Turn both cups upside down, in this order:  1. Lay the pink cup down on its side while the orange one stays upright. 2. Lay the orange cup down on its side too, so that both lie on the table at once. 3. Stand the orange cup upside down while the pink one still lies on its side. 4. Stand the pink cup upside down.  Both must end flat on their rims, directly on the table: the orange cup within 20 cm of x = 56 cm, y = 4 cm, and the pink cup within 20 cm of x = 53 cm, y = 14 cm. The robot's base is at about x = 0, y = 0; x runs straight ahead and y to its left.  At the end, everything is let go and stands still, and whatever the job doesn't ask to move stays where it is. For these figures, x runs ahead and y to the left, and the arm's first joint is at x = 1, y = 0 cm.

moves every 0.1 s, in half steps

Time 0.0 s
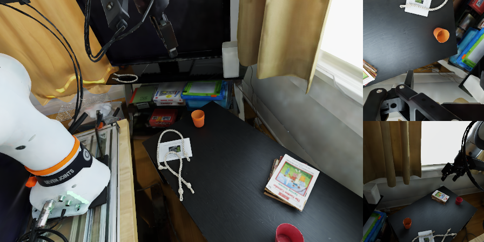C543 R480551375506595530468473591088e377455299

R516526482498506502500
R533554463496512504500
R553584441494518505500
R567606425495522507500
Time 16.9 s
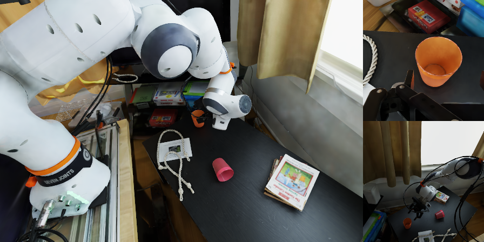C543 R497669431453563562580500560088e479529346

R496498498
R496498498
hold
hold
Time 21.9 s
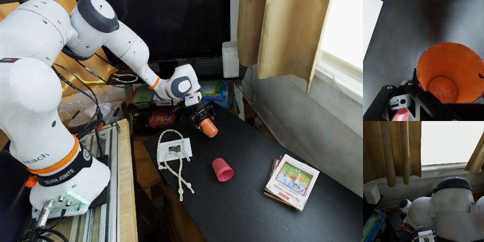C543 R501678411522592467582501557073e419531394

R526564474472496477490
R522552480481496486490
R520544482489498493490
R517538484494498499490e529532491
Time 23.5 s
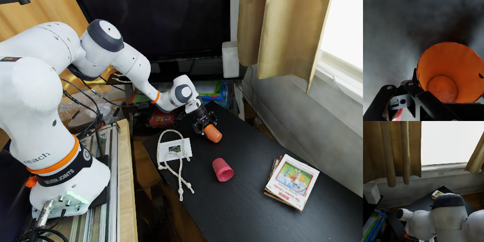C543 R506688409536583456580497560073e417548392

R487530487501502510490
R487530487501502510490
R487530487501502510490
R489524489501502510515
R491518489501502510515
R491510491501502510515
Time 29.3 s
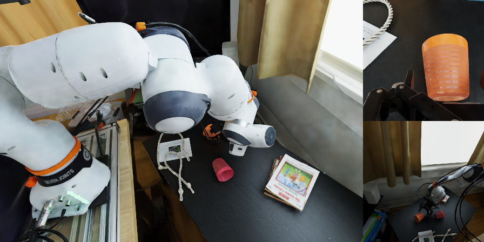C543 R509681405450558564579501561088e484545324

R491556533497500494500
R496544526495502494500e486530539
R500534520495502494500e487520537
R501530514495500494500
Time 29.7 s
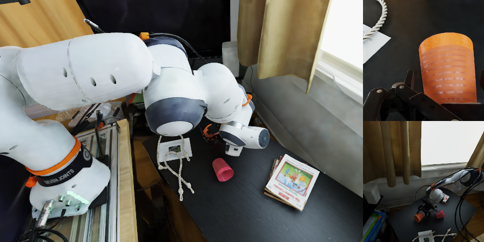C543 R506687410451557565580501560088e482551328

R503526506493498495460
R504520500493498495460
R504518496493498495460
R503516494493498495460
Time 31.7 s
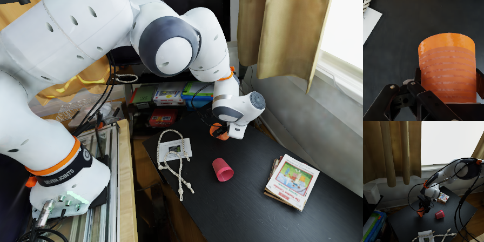C543 R516680403466587536584510554068e479528346

R522446414442510479490
R524452409442510479490
R526458407444508477490
R530464407444508477490
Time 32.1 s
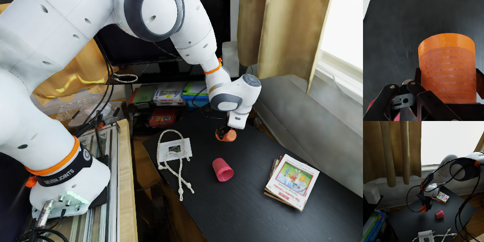C543 R523675392478597512587514547068e471519358

R532470407445508475490
R532476409445508475490
R534480409447508473490
R534490412447508473490
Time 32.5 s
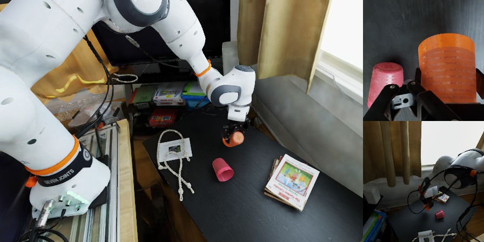C543 R530672381490599487591514540068e462519369

R534500412447508473490
R532510415447508473490
R535516418447508473490
R537524426447508473490
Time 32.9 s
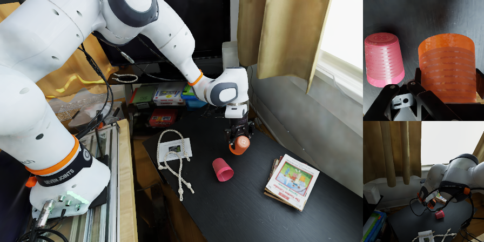C543 R534672371501594466594511534068e455524377

R540530432447508471490
R539536440449508469490
R537540444449506469490
R532544453457506474490
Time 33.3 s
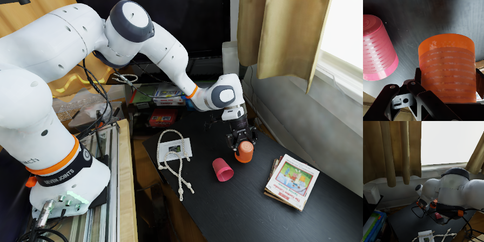C543 R539676363512581442596504527068e447540382

R528544459466504479490e502596480
R525534468477502486490e518560474
R522528472485502491490
R520522478494504497490
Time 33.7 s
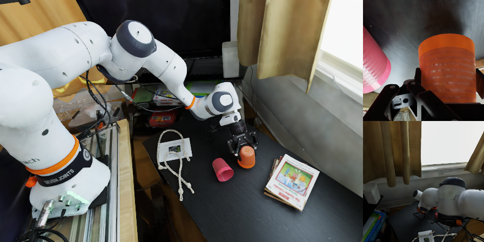C543 R541681361518573434596500527068e446551381

R514520481
R510518483
R506518483e538500474
R503518484e538498474
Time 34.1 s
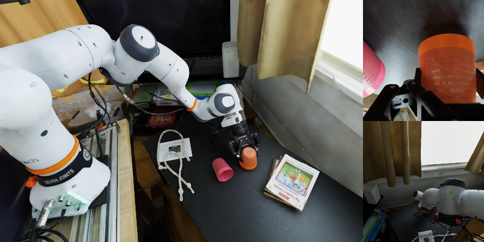C543 R543683360519572433596499527068e448553379

R499520484
R499518486
R499516488
R497512490
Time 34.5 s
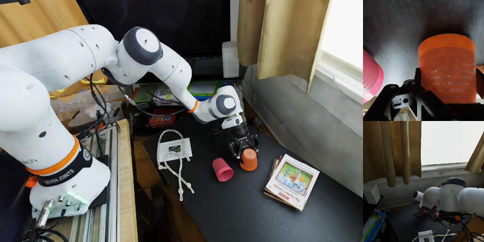C543 R543685360519572433596499527068e450554377

R497510488e525496484
R497508486e525494484
R497508486
R497504486
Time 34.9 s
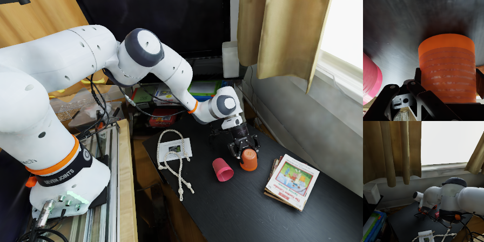C543 R543686360520571433596499527068e451554376

R495504486
R493504487
R493504487
R493504487
R493504487
R493504487
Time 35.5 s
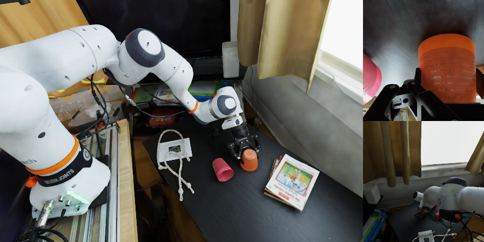C543 R543686359519571432596499527068e451554376

R493504489
R491504493
R491504495
R491504495
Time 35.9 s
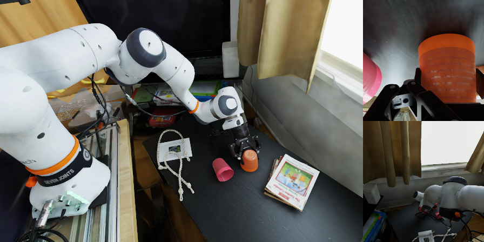C543 R543686359518572433597500526068e453554375

R491504495
R491504495
R491504495
R491504495
R492504497
R492504497
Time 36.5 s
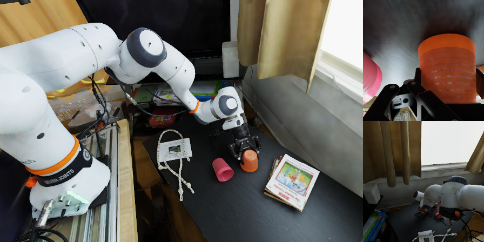C543 R543686359518572433597500525068e453553375

R492504497
R492504499
R494504499
R494504499
R494502499500500500520
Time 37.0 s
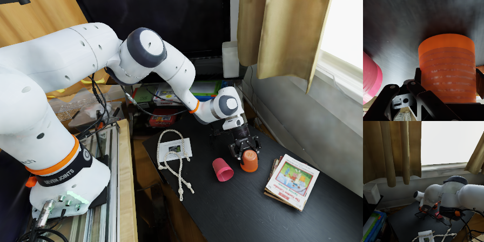C543 R543686358518572433597500525068e453553375

R494500499500500500520
R496500498500500500520
R500496498500500500514
R501472508498498498505e507468505
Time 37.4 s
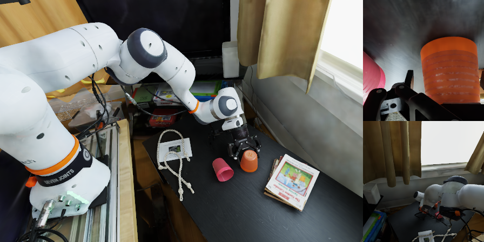C543 R542687359517572433597500525088e453553375

R500452518e505450512
R491416533
R480386542
R454368546
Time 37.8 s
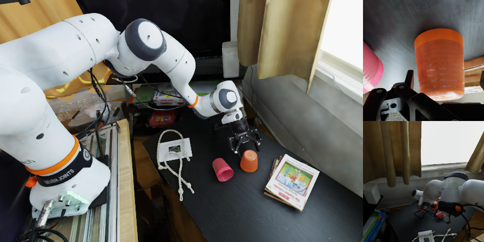C543 R543679364519572433597498526088e453545377

R428362545
R389386534
R362408523
R344446504496498502500
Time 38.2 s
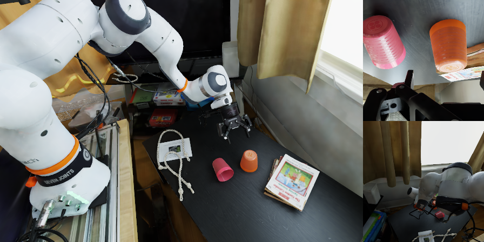C543 R531665373518572433597500526088e445530384

R341474493
R359506479
R381526469
R426536461
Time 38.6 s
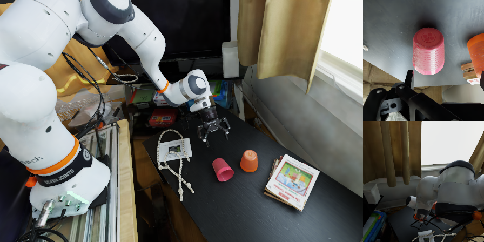C543 R509668373517571432596502527088e435524389

R462538459
R495522468
R512508477
R517500486
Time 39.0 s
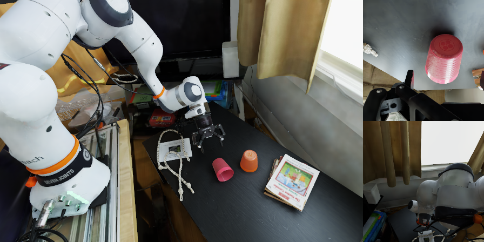C543 R504672369517571432596502526088e433526390

R517496490
R517494490
R515494491
R515494491
R515494491
R515494491
R515494491
R515494491
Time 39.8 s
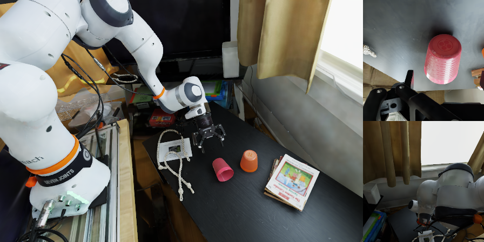C543 R505672369518572432596501527088e433526390

R511494491
R506496495
hold
hold
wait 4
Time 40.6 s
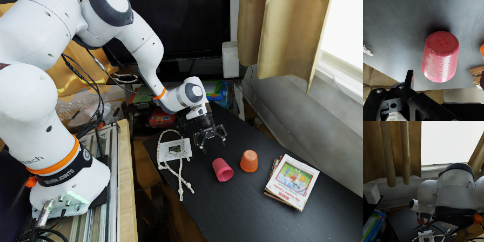C543 R506672368518572433596500527088e433526390

hold
hold
hold
R506524483498494500500
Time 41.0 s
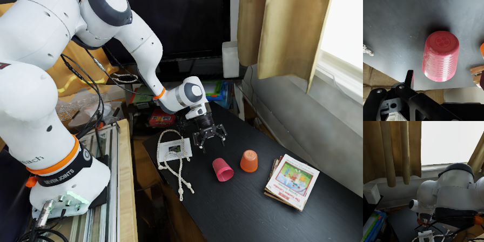C543 R506672368519572433596500527088e433526390

R515550468498490500500
R517554464498488500500
R520568454498490500500
R524574452498494500500
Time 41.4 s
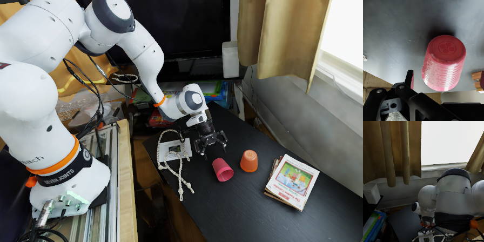C543 R506678363521571433596499530088e433531390

R521558466
R524554474
R524552480
R522546482
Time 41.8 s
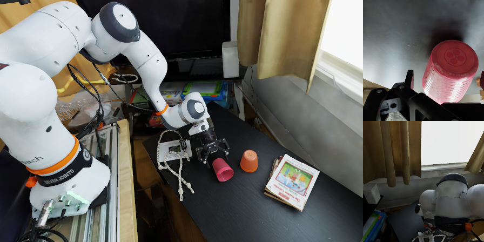C543 R508685356523570433595499531088e434538389

R521544484
R517538486
R515534491
R512526497500500502460
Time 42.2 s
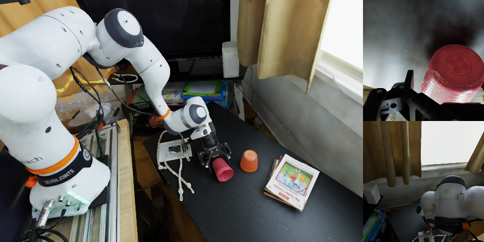C543 R510689353523570433595499531087e436541388

R510520503500500502460
R509516505500500502460
R509514505500500502460
R508514503500500502460
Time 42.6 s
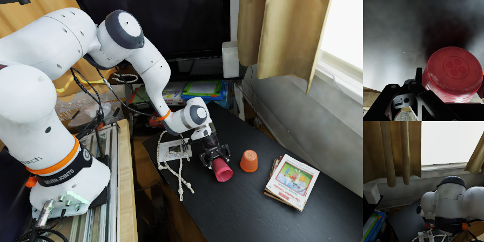C543 R510689354523570433595499531067e436542388

R506514503500500502460
R506514501500500502460e523504490
R504514502e521504490
R504514502
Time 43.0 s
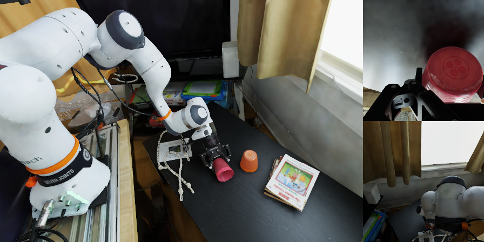C543 R511689354523570433595499532067e437542387

R500514502
R498514502
R497492508505500510490
R495472513510498517490
R492460521519496530490
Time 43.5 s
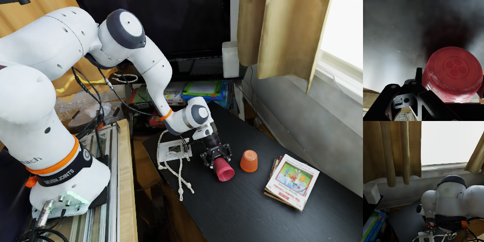C543 R512689354522572434594501533067e439540386

R484446528526496542490
R477440536533496549490
R474436543537498551490
R471436553541498550490
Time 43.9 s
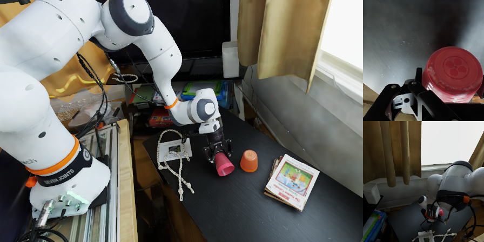C543 R511684359507583445593515535067e451528380

R467438559541496548490
R466442565542496544490
R462446568542496542490
R460450570544498542490
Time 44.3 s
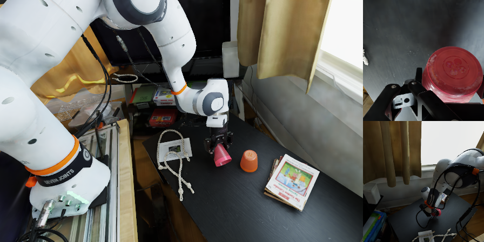C543 R509678368490593464588525540067e463516367

R458454572544498540490
R461458574546500538490
R463460576546500536490
R465464576547500534490
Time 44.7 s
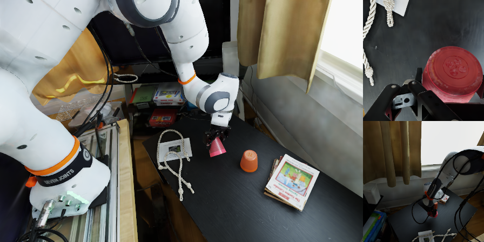C543 R505675379474596486584529546067e472512354

R469468577549500532490
R473474577549498530490
R477482576551498527490e541526418
R479494576553498525490
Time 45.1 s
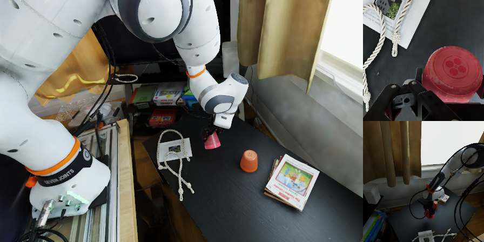C543 R501671388463593506580528553067e477511343

R481504576554498523490
R485512574554498521490
R489514571556498521490
R492518567558498517490
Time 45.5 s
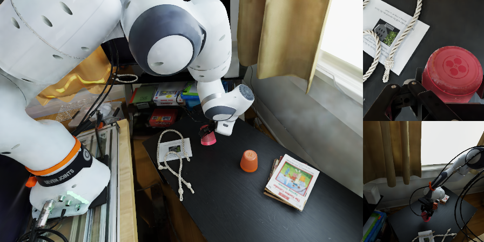C543 R497673399454583530576520561067e483521330

R496520565560498515490
R499524556559496513490
R501526552557496513490
R506530546547498510490
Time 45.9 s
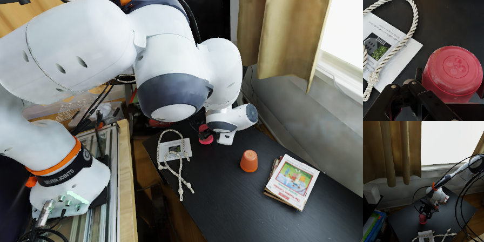C543 R495677405448570549574508567067e485534320

R510532541539498506490
R511530533526500504490e492570505
R511526529516500505490e492550521
R510516521510500503490
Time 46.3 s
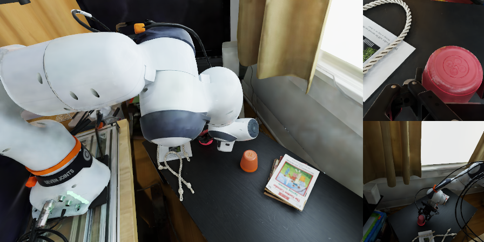C543 R494682408447562558574501567067e484545317

R509514513
R509514507
R508514503
R506516501e495510531
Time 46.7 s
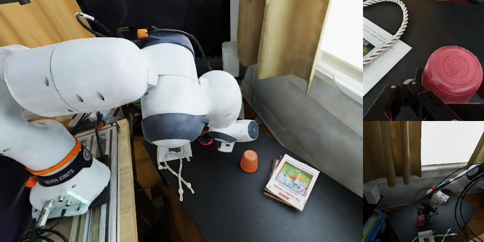C543 R495684409447561559574500567067e484547319

R506520501e495510535
R506526499
R506526497
R504526498496496498490
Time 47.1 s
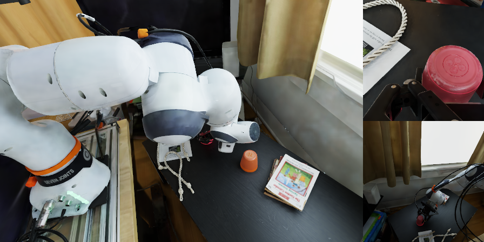C543 R495684410446559560574499567067e484547320

R504526496496496498490
R504526496496498498490
R504526496496498496490
R504526496
R504526496
R504526496
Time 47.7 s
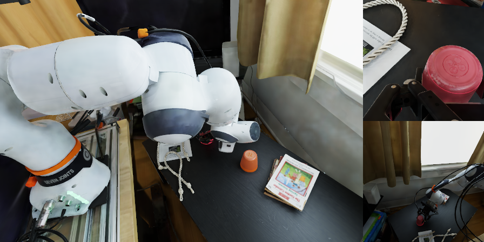C543 R495684410446559560574499568067e484547321

R504520496494498499521
R504514496494498499521
R502508496494498499521
R504500500496500498515
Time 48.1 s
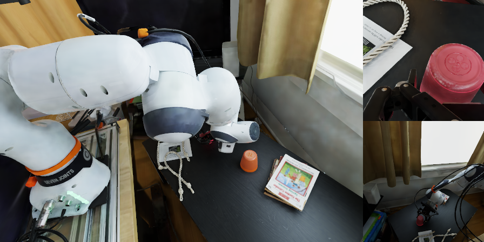C543 R495685410446560558573500568084e484547321

R517480490498500498507
R528462477e507454505
R542432458e511424493
R551406441
